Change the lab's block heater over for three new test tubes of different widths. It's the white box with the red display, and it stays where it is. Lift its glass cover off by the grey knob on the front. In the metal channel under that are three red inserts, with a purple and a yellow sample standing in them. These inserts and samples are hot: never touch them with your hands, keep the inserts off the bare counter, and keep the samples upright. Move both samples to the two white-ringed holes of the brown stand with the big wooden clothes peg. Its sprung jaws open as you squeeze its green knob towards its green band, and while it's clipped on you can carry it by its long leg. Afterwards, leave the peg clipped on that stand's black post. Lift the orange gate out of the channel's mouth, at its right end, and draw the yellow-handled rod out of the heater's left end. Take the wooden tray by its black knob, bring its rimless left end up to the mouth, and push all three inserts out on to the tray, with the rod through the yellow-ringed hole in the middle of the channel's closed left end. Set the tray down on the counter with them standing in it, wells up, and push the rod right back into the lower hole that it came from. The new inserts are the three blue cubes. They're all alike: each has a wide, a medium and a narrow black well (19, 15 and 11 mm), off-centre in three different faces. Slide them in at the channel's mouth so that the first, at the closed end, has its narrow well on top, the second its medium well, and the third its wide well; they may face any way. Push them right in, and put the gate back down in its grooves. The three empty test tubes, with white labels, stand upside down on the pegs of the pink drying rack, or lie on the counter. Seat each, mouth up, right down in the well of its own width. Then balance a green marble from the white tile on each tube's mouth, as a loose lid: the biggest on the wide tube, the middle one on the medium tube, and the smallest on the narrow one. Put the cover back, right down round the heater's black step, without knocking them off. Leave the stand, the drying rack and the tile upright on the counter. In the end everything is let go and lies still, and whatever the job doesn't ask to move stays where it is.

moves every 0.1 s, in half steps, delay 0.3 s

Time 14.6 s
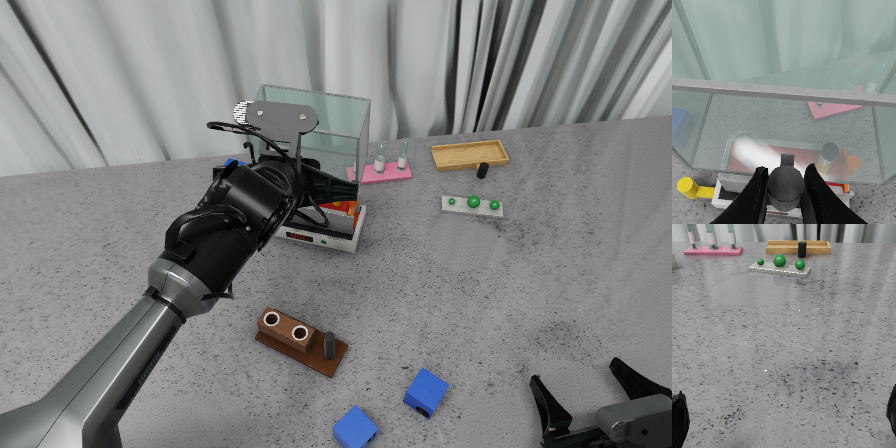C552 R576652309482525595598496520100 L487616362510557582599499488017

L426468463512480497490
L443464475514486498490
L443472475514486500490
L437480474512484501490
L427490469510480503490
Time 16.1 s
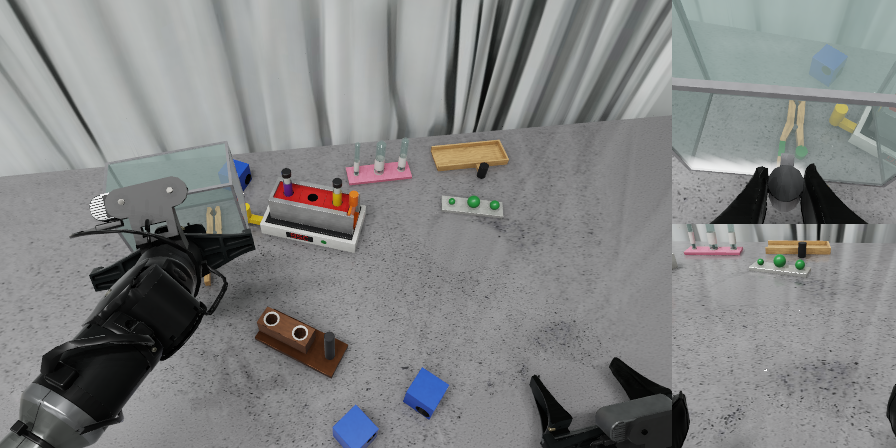C552 R576652309482525595598496520100 L453622339478557579595496530017

L430514475501482510490
L421520468501480512490
L436516478501484512490
L434516476499484512490
L429520473499482512490
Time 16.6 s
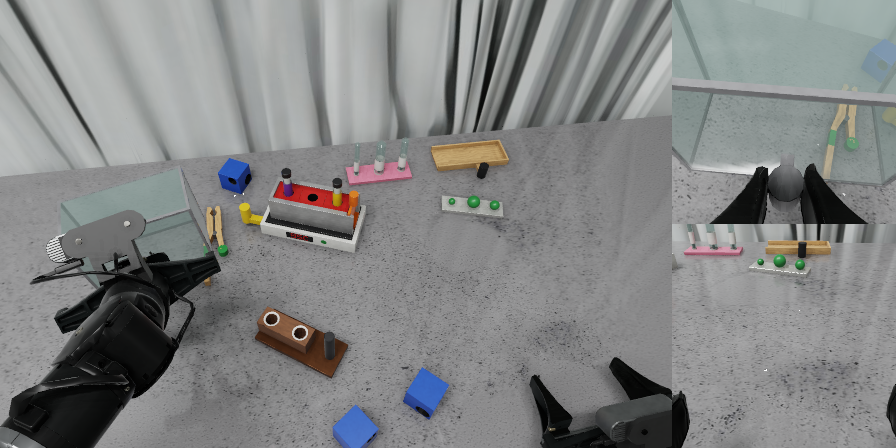C552 R576652309482525595598496520100 L440627331466558574589495545017

L420524466497478512490
L434518476499484512490
L434518476497484512490
L431522473496484514490
L423528469494480513490
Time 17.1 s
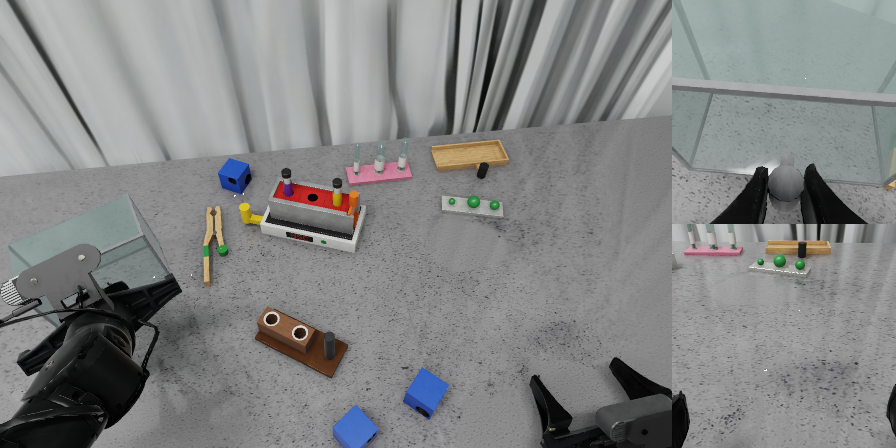C552 R576652309482525595598496520100 L428632324457559568582495557017

L435522474494484513490
L433522474495484511490
L429522471495484511490
L429524469492484513490
L435524472492484513490
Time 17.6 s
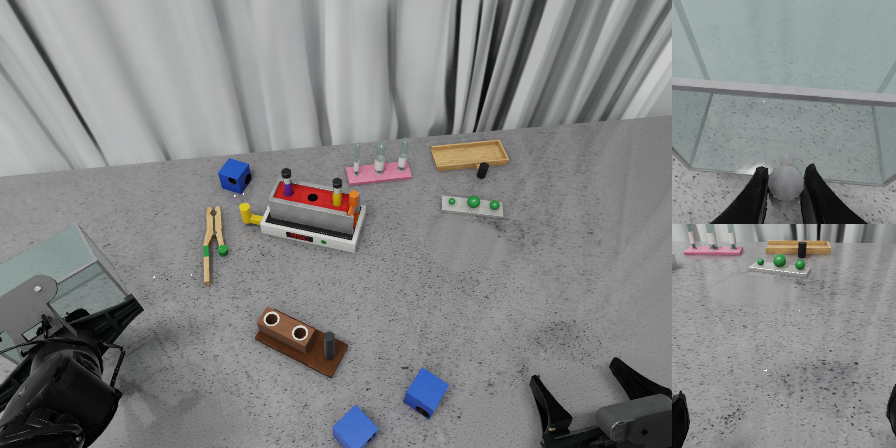C552 R576652309481525595598496520100 L416638316447559560572495569017

L456514483492492513490
L472506495493498511490
L484500502493502511490
L486498502493502511490
L486498502491502511490
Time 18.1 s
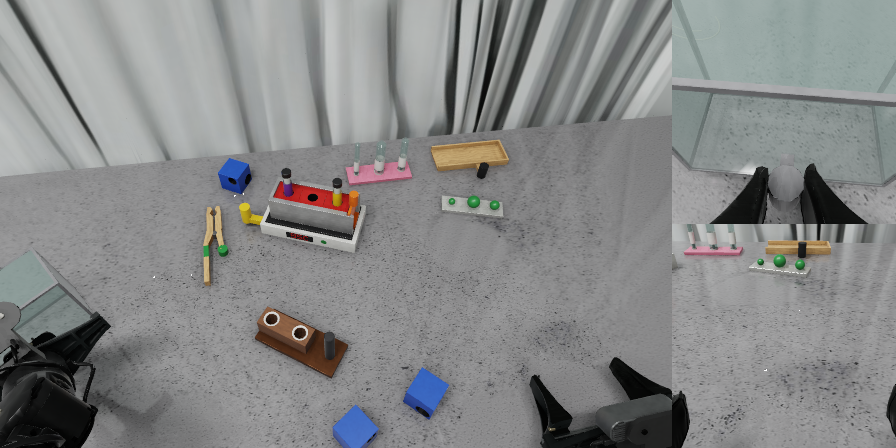C552 R576652309482525595598497520100 L407642311441559554565495576017

L484500500490502513490
L486500500493502511490
L490500501495500507490
L492516499
L496528500
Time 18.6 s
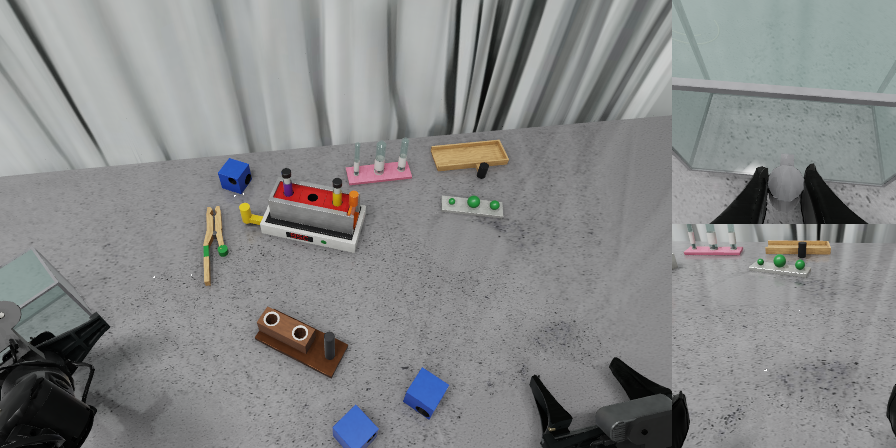C552 R576652309481525595598497520100 L407642312440559555566497575017

L498534498
L500528498
L500524498
L500522498
L500524496
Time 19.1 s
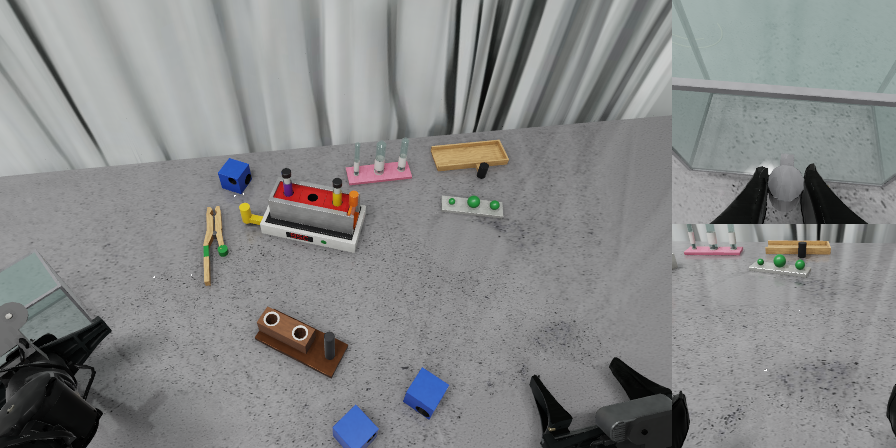C552 R576652309481525595598497520100 L405645312439558554567501575017

L499524494
L499524492
L499524492
L497518492
L497512492
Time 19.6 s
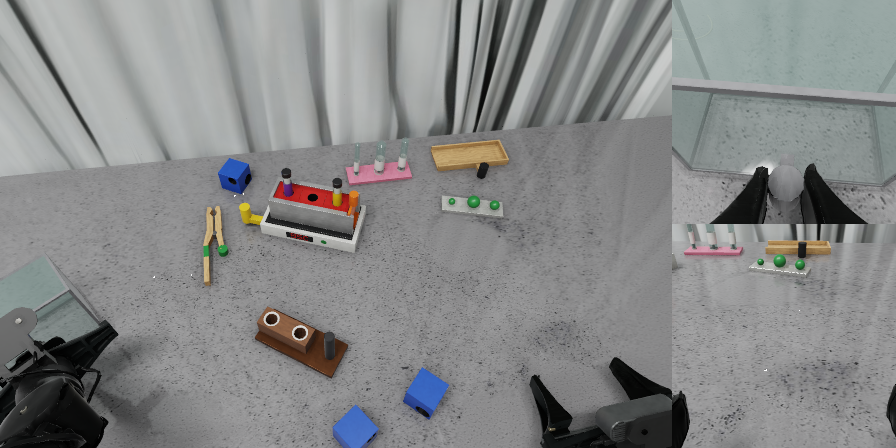C552 R576652309481525595598497520100 L406648313440557555568500573017

L495508491
L495508489
L495508489498494500490
L495508489498494500490
L495506489
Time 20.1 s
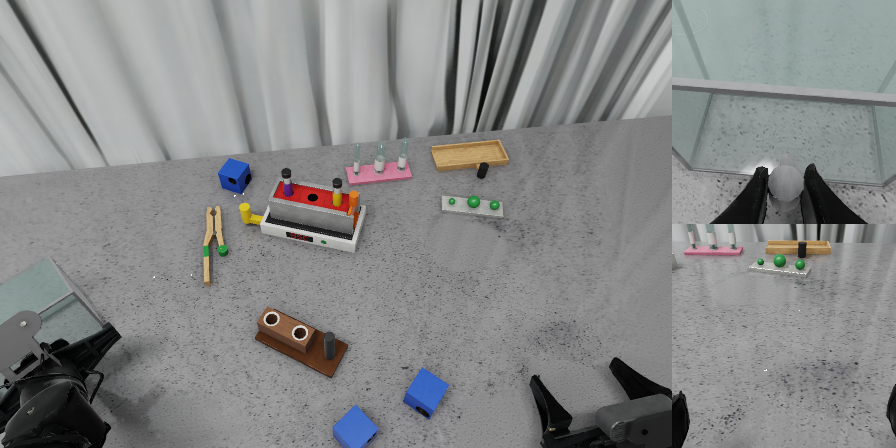C552 R576652309481525595598497520100 L406650313440557556568500573017

L495506489
L495506491
L497504494
L498504496
L500504496
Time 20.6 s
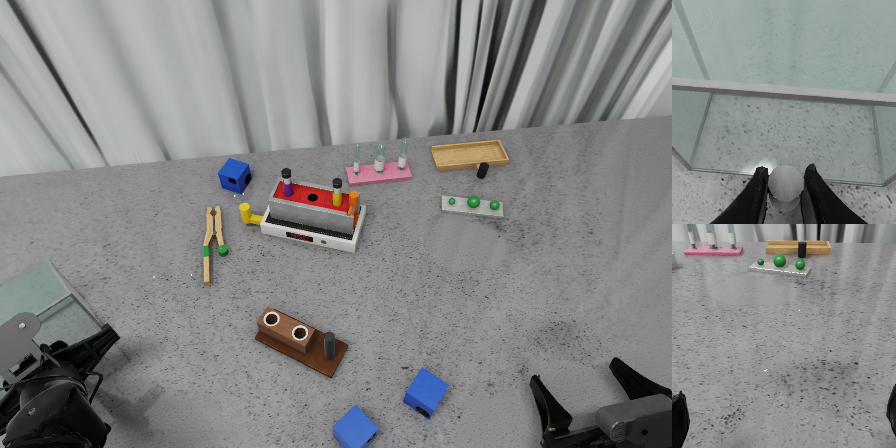C552 R576652309481525595598497520100 L406650312439557555567500574017

L500504498
hold
hold
L500502498498500498519
L500502498498500498519
L500502498498500500515
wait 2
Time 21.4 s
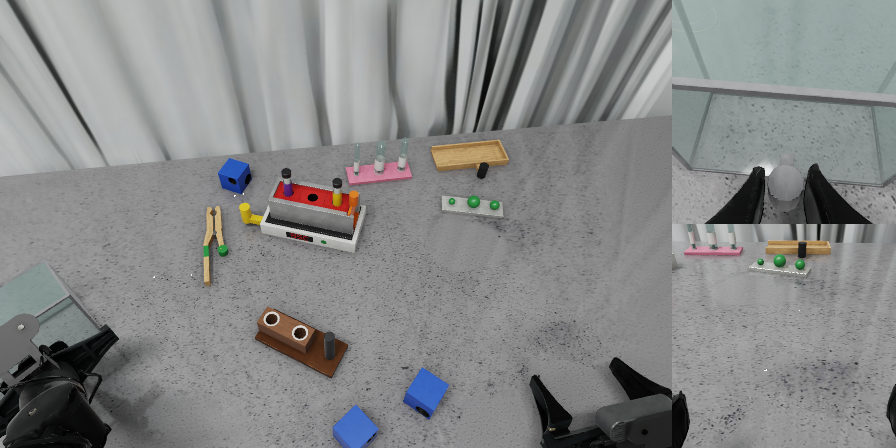C552 R576652309481525595598497520100 L405650312439557554566500575027

hold
hold
L513486490
L527472479
L536456472
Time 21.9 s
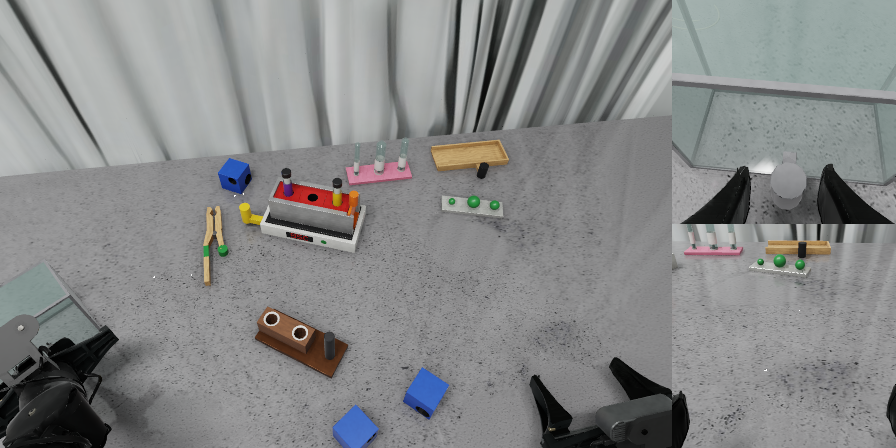C552 R576652309481525595598497520100 L405650312438558554566501575035

L538448470
L544448501500510498516
L550452534498518498516
L545462548498520498508
L549476560498524500500
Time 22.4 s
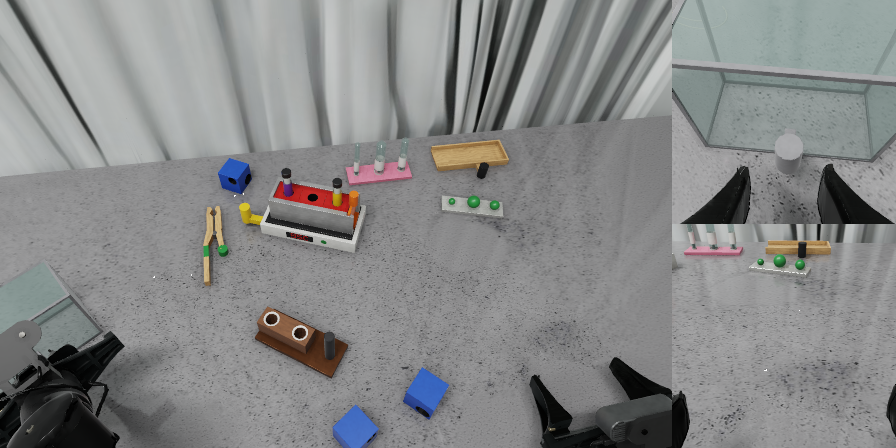C552 R576652309481525595598497520100 L411643307439558553566501575044

L556490567498528500500
L565494576498530500500
L553494563500526498500
L555500565500526498500
L560508570500528496500
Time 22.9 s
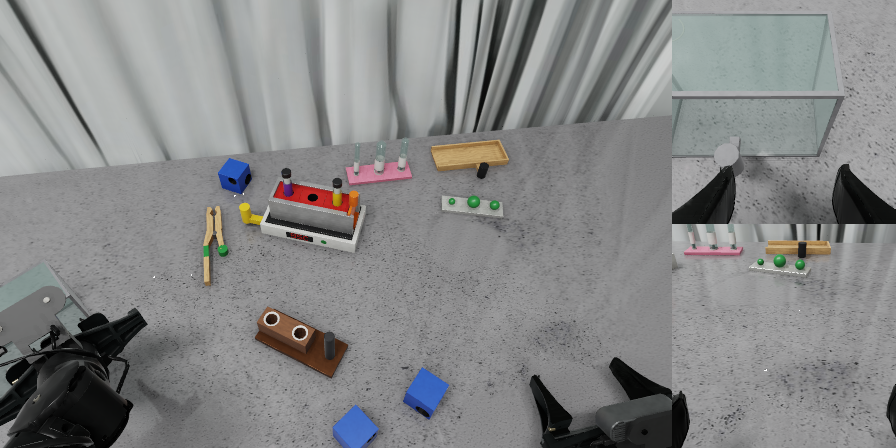C552 R576652309481525595598497520100 L420639316446561558575503566051

L569512579502532496500
L557506563504526497500
L559506562505526495500
L562508568505528495500
L571512577505532495500
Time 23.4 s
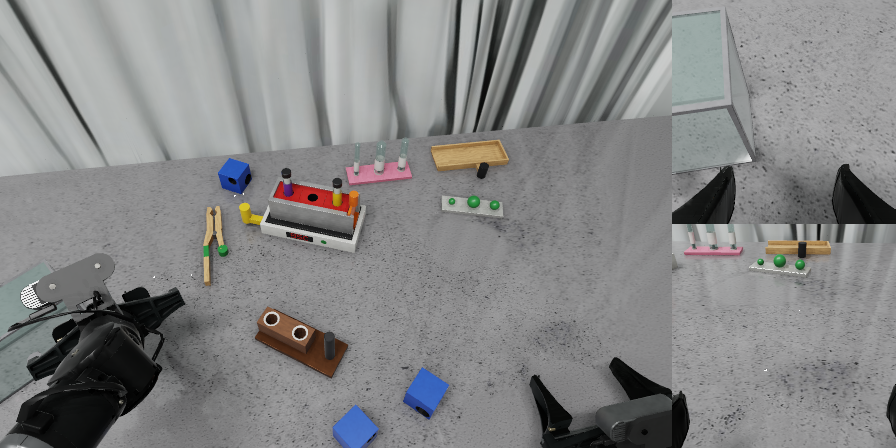C552 R576652309481525595598497520100 L428642326455564562583504555051

L559506560505528495500
L561504560505528493500
L567504565505528493500
L572504571507530491500
L561498560507524491500
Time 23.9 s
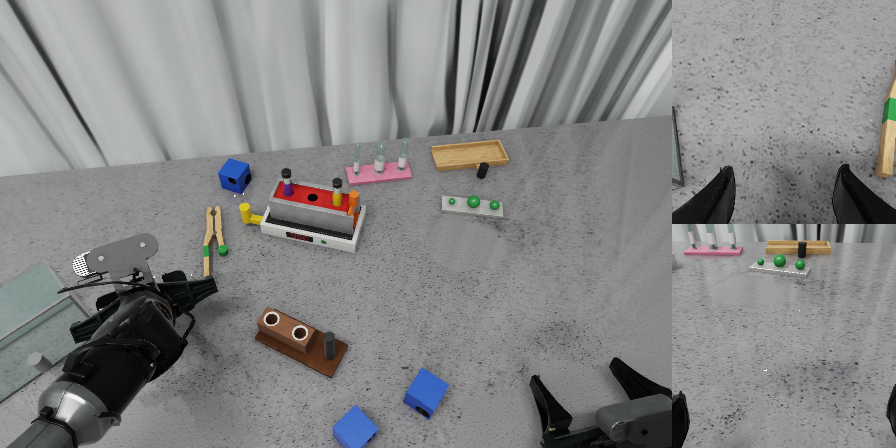C552 R576652309481525595598497520100 L437648337466566566591506541051

L558492551509522491500
L553488547509520491500
L553486545509520491500
L550484540509518489500
L546480536511516489500
